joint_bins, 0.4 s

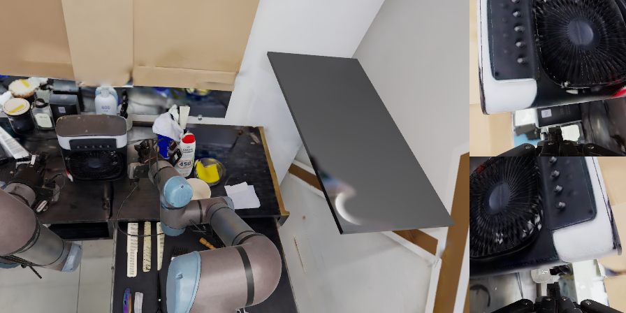R joints 114 -41 84 -198 -74 99, 719 244 178, 69 60 -40, 47 5 88, 0. L joints 93 -58 135 -239 -83 -87, 591 496 179, 94 16 -29, -30 3 -95, 0. Camera 1 5 1121, 64 -7 -76, 16 -96 22

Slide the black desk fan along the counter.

129 133 120 131 127 129 0 128 133 119 132 128 128 0
